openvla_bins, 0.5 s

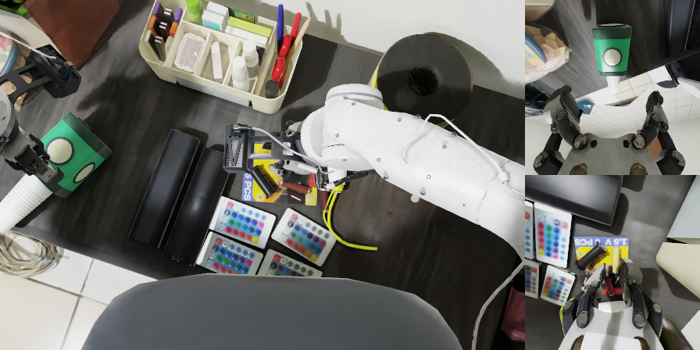R 21 -27 1061, -40 14 90, 5 -98 17, 25. L -330 -37 914, -1 18 98, 72 69 -12, 116. Camera 1065, 0 -17 -99

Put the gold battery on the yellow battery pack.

122 135 57 128 129 128 53 128 128 128 128 128 128 246
